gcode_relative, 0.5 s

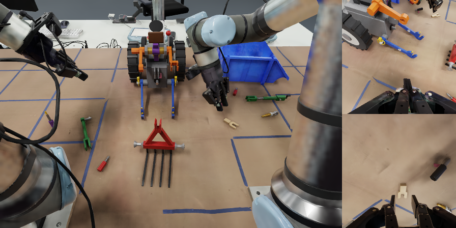R 411 -227 68, -32 -36 -88, 71 -70 3, 33. L 410 241 210, 21 -57 -79, -92 -38 3, 0. Camera -127 -1 562, 71 -5 -70, -5 -100 1

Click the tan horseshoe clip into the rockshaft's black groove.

T1 G91 G1 X-11.4 Y-14.8 Z-32.6 A-0.5 B1.2 C-0.9 S32.3
T2 G91 G1 X0.2 Y-0.1 Z0.3 A0.0 B0.0 C0.0 S0.4
